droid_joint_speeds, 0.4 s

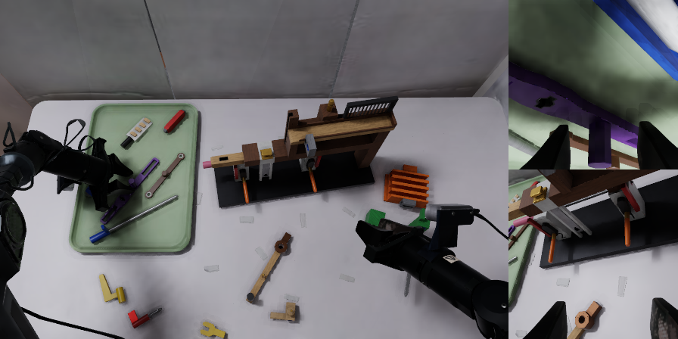R joints 8 55 -22 67 21 -46, 257 -192 203, 67 47 -57, 18 -85 -49, 47. L joints 15 130 -83 -39 57 -62, 418 292 27, 7 -52 -85, 98 19 -3, 39. Camera 67 12 864, 41 -1 -91, -1 -100 0

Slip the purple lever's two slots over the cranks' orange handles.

[0.00, 0.00, 0.00, 0.00, -0.02, 0.00, 0.52, -0.01, 0.00, 0.00, 0.01, 0.00, -0.03, 0.61]
